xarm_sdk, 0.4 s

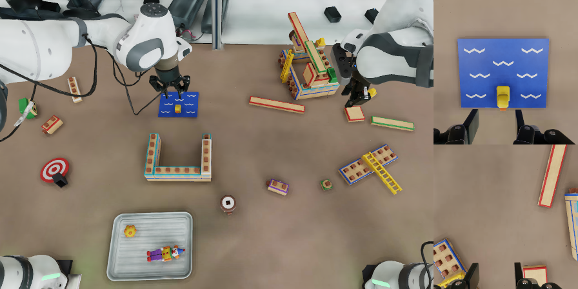R 527 -408 225, 0 -4 -100, 100 4 0, 43. L 619 164 107, 0 -1 -100, 1 -100 1, 44. Camera 11 -1 904, 45 0 -89, 2 -100 1
right.set_servo_cartesian([527.2, -407.8, 224.5, 180.0, 2.2, 92.1])
right.set_gripper_position(418)
left.set_servo_cartesian([618.5, 164.0, 107.4, 179.5, 0.0, 0.6])
left.set_gripper_position(429)

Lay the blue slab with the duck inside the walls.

right.set_servo_cartesian([557.9, -473.4, 241.0, 180.1, 0.1, 80.3])
right.set_gripper_position(423)
left.set_servo_cartesian([621.3, 162.5, 102.5, 180.1, -0.1, 0.5])
left.set_gripper_position(428)
